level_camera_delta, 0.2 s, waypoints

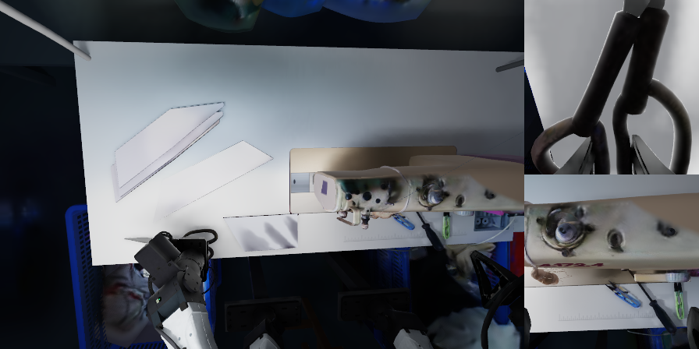R 439 367 -181, 1 87 49, 100 -1 -1, 98. L -92 681 -261, 4 100 -1, 1 1 100, 23. Camera 695, 11 99 -11, 99 -11 0

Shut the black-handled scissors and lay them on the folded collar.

R500500500 L503474498499499500477
